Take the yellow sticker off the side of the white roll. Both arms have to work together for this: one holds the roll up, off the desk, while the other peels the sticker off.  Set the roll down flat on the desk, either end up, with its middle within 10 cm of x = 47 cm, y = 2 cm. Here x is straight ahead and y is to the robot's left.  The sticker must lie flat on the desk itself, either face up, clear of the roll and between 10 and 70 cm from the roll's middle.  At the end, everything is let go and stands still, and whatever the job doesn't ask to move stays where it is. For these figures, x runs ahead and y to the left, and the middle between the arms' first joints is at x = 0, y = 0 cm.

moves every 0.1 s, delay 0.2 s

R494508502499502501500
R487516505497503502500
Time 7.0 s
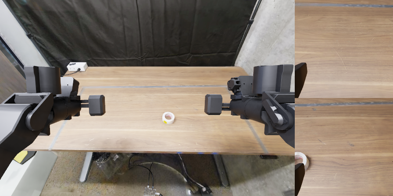C546 R565590333501565576600501497086 L441590334503565576600498499085

R476530509495506503500
R468539512494509504500
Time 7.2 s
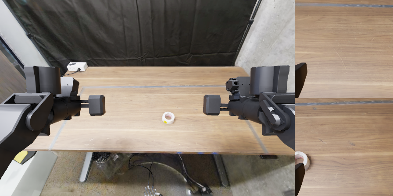C546 R563592333502565576600501496086 L441590334503565576600498499085

R463545514493510505500
R464545514493510505500
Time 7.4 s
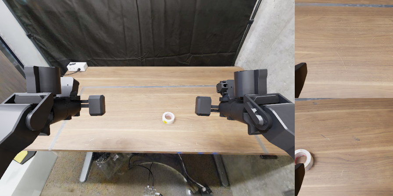C546 R558599335504568573600503492086 L441590334503565576600498499085

R463545514493510505500
R462546514493510505500
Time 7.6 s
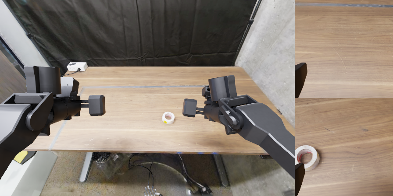C546 R550608338507572569599505484086 L441590334503565576600498499085

R463546514493510505500
R463544514493510505500
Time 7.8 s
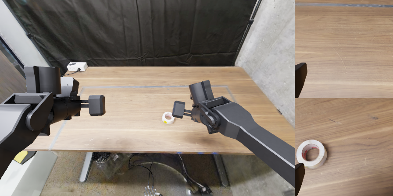C546 R543617341510575565597507477086 L441590334503565576600498499085

R463543513493510505500
R464542513493509504500
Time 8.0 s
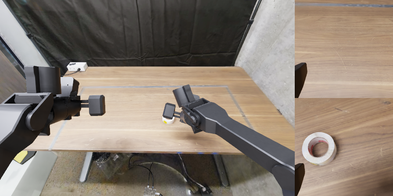C546 R536626343512579561595509470086 L441590334503565576600498499085

R473533510495507503500
R480523508497505503500
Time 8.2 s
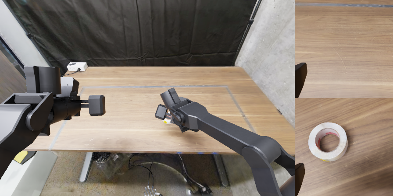C546 R529635346514582556592510463086 L441590334503565576600498499085

R490512504498503501500
R496504501
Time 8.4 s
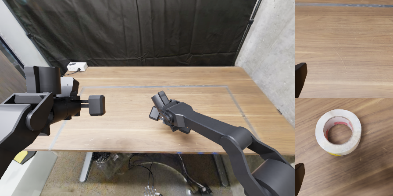C546 R523641348515584552590510458086 L441590334503565576600498499085

R499500500
hold
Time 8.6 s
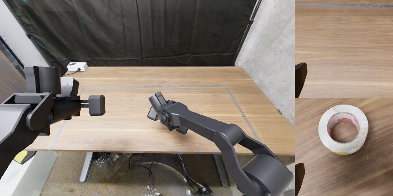C546 R522643348515585551589510456086 L441590334503565576600498499085

hold
hold
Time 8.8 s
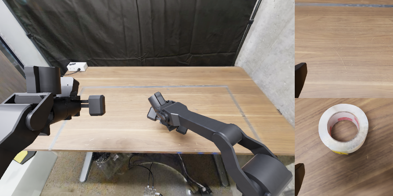C546 R522643348516585551589510456086 L441590334503565576600498499085

hold
R500499512496503500500
R500500522490506500500
R503511531485509501500
R506525532480512500500
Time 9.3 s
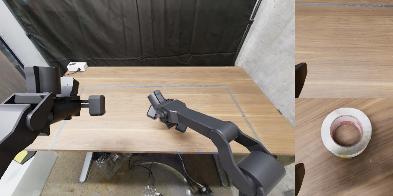C546 R522643352517586548588508454086 L441590334503565576600498499085

R506531524485509500500
R506531513491506500500
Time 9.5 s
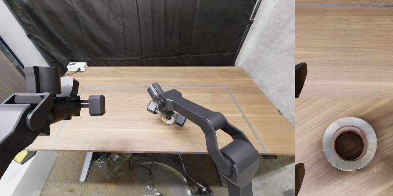C546 R522646358520591536585503447086 L441590334503565576600498499085

R503522508498502501500
R502515505
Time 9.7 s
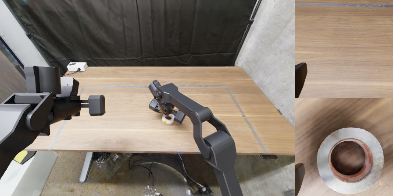C546 R524652361522594525581497441086 L441590334503565576600498499085

R501507502500500500483 L510507498502503500500
R500503501500500500483 L518513497504505499500
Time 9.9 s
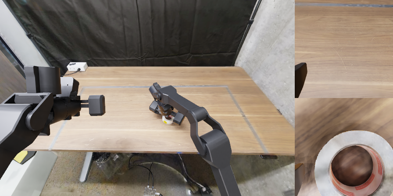C546 R525657362522595523580496441086 L441590334503565576600498499085

R500500500500500500482 L534524495506508498487
R500500499500500500491 L544531493508511498487
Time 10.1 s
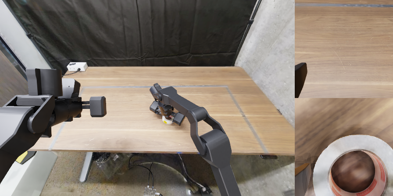C546 R525658363522595524580496440075 L442591334503565576600498498085

R499499500500500500485 L551536493510513498484
R499500500500500500487 L550536493511512497500
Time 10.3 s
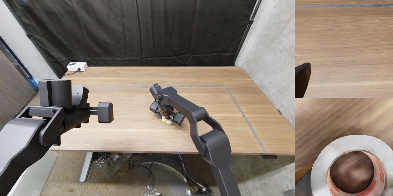C546 R525658363522595524580496440064 L451597332511561579599496490071

R499491499500500500488 L551536494510512497483
R498482497500500500489 L551536495510513497500
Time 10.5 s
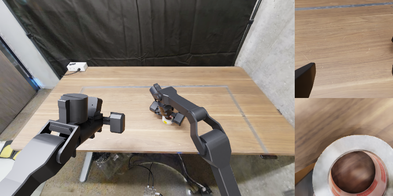C546 R525658363522595523580496440062 L461604331519555581598496480062

R490471486495497504489 L552536497510513498484
R484465475489496508490 L552536498510513498500
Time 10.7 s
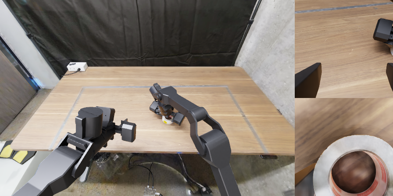C546 R525657363522595523580496440061 L472611329527548583596495472052

R479471468487495509490 L552535502510513498488
R477478464488496508490 L552535505510513497500
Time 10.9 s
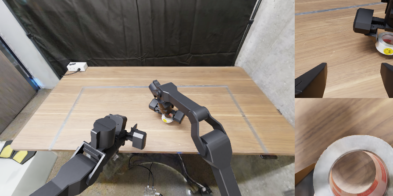C546 R523651360519596520581496442061 L482619329536542583593496463042

R482488472491497506490 L544529510508510498500
R486491479493498505490 L536523512506507499500
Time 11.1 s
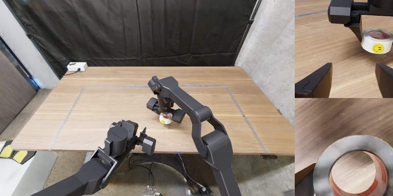C546 R519645353512599511583496444061 L493626329543536583589498454037

R494496490497499502490 L523514514503503499500
R498499497 L515508512
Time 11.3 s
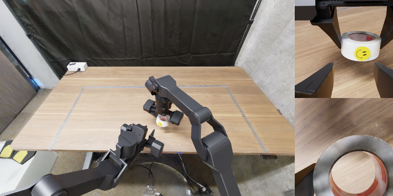C546 R515642348508600505584496447061 L501632331550531581586499448035

L506503507
L502500503
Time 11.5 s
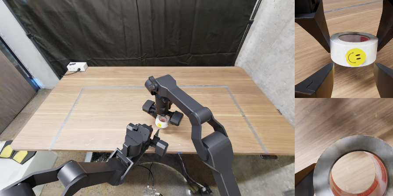C546 R514642346507600503585496447061 L506635334552529581584499446035

hold
hold
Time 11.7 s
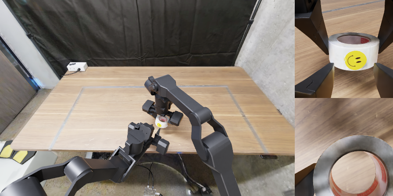C546 R514642346507600504585496447061 L507635335551529581584499446035

L505504504
L509508508
L510508510
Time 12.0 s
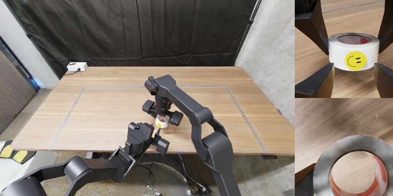C546 R514642346507600504585496447061 L507636335551529581584499446035

L508505510500499501500
L505502508
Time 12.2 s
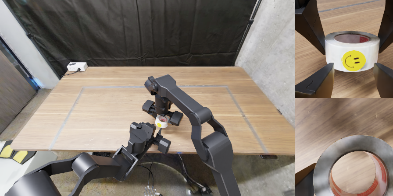C546 R514642346507600504585496447061 L509638337551529581584499446035

L503501506
L502501503500500500493
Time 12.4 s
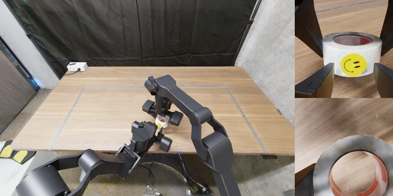C546 R514642346507600504585496447061 L510638338551530581585499447035

L501500501500500500493
L500500500500500500487
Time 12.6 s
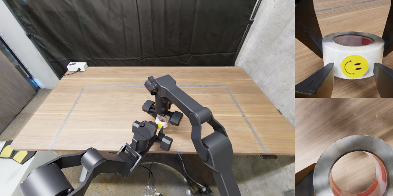C546 R514642346507600504585496447061 L511639340550530581585500448034

hold
L501499501501500500490
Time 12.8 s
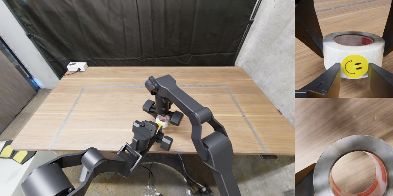C546 R514642347507600504585496447061 L511639340550530581585500447024

L501500501500500500494
L500500501500500499495
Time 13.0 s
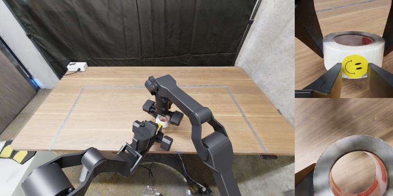C546 R514642347508600504585496447061 L511639340550530581585500447021

L500499500500501500495
L497500496500500500505
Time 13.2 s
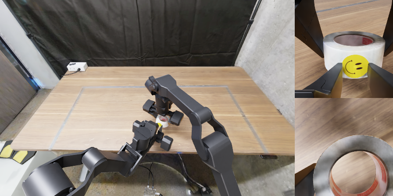C546 R514642347508600504585496447061 L511639340550530581585500447021

L496497493
L495498490
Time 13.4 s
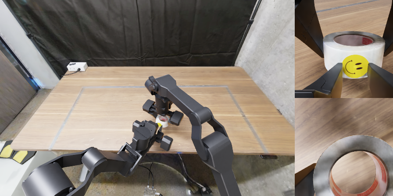C546 R514642347507600504585496447061 L511639340550530581585500447020

L495496490
L494497490
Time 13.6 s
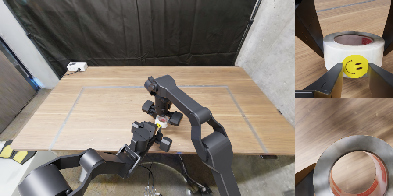C546 R513642346507600503585496447061 L510639339550530581585500448020

L494497490
L497499494
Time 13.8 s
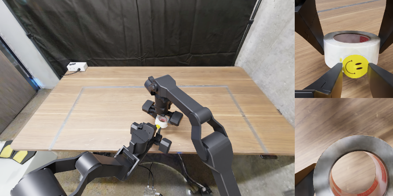C546 R514642346507600504585496447061 L509638337550529581585500447020

L499500497
hold
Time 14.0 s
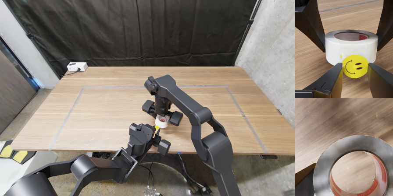C546 R514642346507600504585496447061 L508637335550529581585500447020

hold
hold
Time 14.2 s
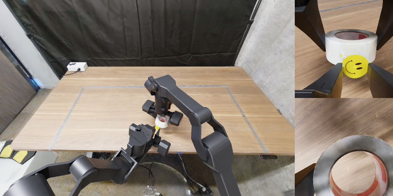C546 R514642346507600504585496447061 L507637334550529581585500447020

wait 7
L491500502498500501500
L482500505497500502500
L467502508487500508500
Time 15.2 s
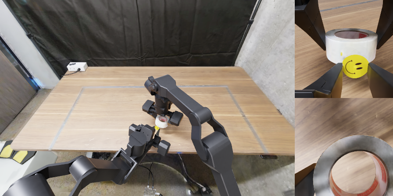C546 R514642346507600504585496447061 L507637334550529581585500447020

L457504509477501514500
R496502502502500499490 L450505510471501517500
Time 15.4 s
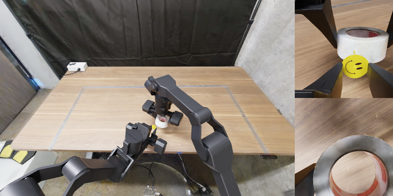C546 R514642346507600504585496447061 L502637336549533580585499448020

R493505505503499498490 L449506510470500518500
R486511509507499496490 L450507510471500518500
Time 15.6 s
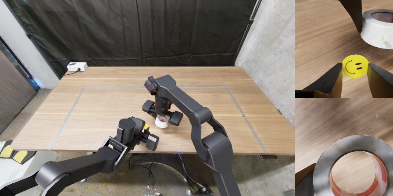C546 R514642346507600504585496447061 L495638337546548575585499448020

R482515512509499494490 L450509509471500518500
R482521512511499493490 L450514509470500518500
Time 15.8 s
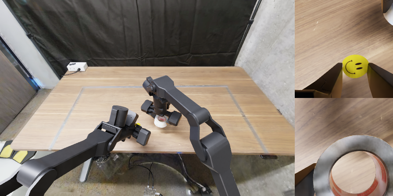C546 R512643348509599507585496448061 L482639339537572559585499448020

R482523511511499494490 L451516509470500517500
R487521508509499495490 L454523509471500517500
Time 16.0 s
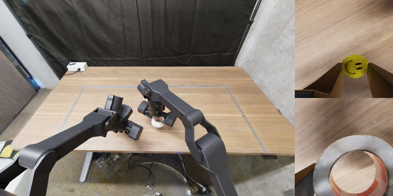C546 R509645350512598513585496448061 L475641341530583547586499448020

R491516507507499496490 L457528508471501518500
R495513504503500498490 L470531505478501513500
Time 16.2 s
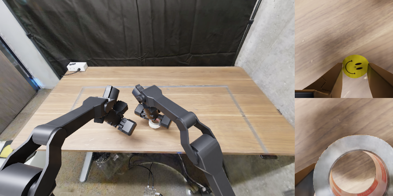C546 R506650352516597520586496449061 L465644342520594528586498448020

R497511503 L480529503486500508500
R499509501 L491523502494500503500
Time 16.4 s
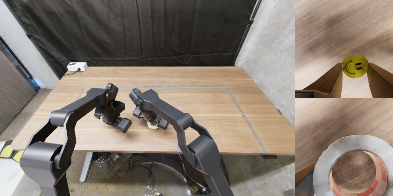C546 R504654353519595525586496449061 L455651344505600505586498448020

R498507501 L496515501
R498505500 L498509500
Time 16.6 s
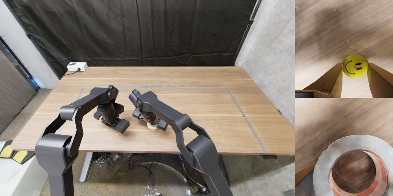C546 R503656354520595526586496449061 L452657344501600497586498448020

R498504500 L500507500
R499502500 L500504501
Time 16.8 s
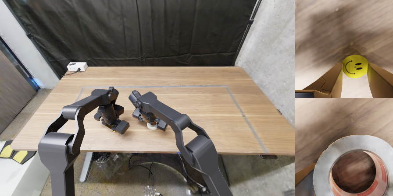C546 R503657354520595526586496449061 L451659344501600496586498448020

hold
hold
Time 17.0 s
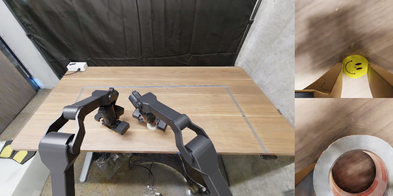C546 R503658354520595525586496449061 L451660344501600496586498448020

hold
hold
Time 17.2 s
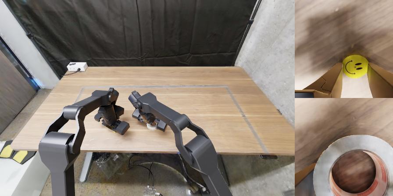C546 R503658354520595526586496449061 L451660344501600496586498448020

R500500500500500500525 L501500500500500500514
R501500500500499500525 L500500500500500500509
R500499500500500500518 L500500500500500500516
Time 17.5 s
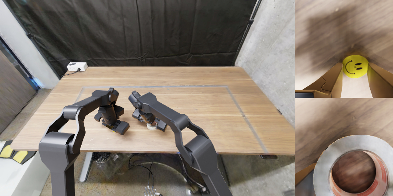C546 R503658354520595526586496449061 L451660344501600496586498448020

L499500501501500500506
L500500500500500500507
